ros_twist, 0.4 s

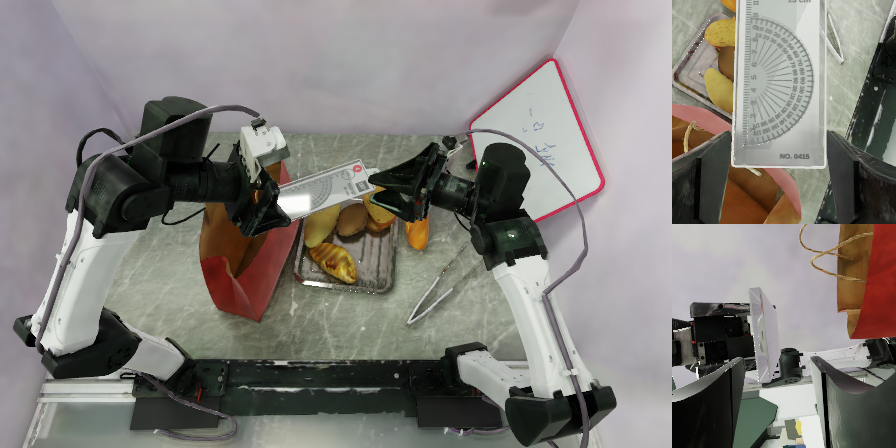R 235 -99 421, 45 89 -11, -2 -11 -99, 44. L 197 65 432, 33 -79 -51, -92 -38 0, 68. Camera -166 -12 971, 51 -3 -86, -1 -100 3

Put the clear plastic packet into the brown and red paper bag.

right_twist: {linear: {x: 0.017, y: 0.030, z: -0.005}, angular: {x: 0.00, y: 0.01, z: 0.00}}
right_gripper: {position: 0.045}
left_twist: {linear: {x: 0.000, y: 0.000, z: 0.000}, angular: {x: 0.00, y: 0.00, z: 0.00}}
left_gripper: {position: 0.062}
